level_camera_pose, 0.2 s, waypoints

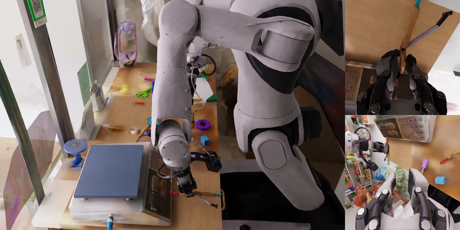R 47 603 919, -23 71 -67, -6 68 73, 24. L 55 762 638, 24 97 6, 20 1 -98, 11. Camera 825, 0 58 82, 100 0 0
R512651480477571433494568573024 L514690409524597506520501402011

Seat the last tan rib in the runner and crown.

R512651480477571433494568573025 L511687417523596516518512402000
